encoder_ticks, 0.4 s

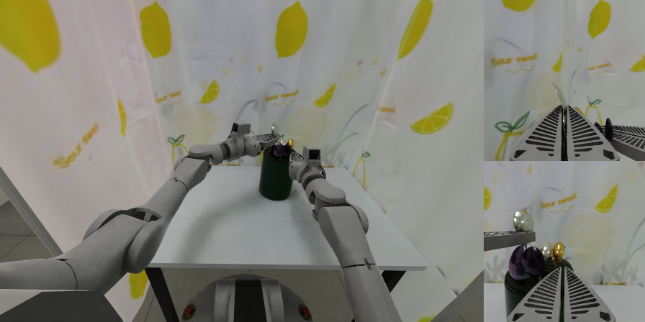R joints -86 3 -5 -115 -3 -31 -4, 459 -191 214, 99 0 -13, 0 -100 0, 2. L joints 46 3 18 -58 -13 4 -43, 506 -117 275, 56 -83 -1, -83 -56 -1, 5. Base. Camera -238 25 591, 86 0 -50, 0 -100 0
1072,2080,1996,739,2019,1692,2006,2,2574,2087,2250,1391,1901,2090,1557,5,0,0,2048

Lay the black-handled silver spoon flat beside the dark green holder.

1073,2080,1997,740,2019,1686,2007,2,2556,2093,2242,1265,1891,2235,1578,2,0,0,2048
